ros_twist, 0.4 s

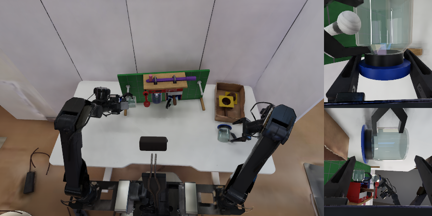R 311 -402 85, 17 59 -79, -98 19 -7, 95. L 469 209 110, 65 -44 -62, -71 -7 -70, 66. Camera -170 -31 992, 57 2 -82, 3 -100 0

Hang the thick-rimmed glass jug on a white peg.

right_twist: {linear: {x: 0.000, y: 0.000, z: 0.000}, angular: {x: 0.00, y: 0.00, z: 0.00}}
right_gripper: {position: 0.097}
left_twist: {linear: {x: 0.016, y: 0.002, z: -0.031}, angular: {x: 0.00, y: 0.00, z: 0.00}}
left_gripper: {position: 0.025}
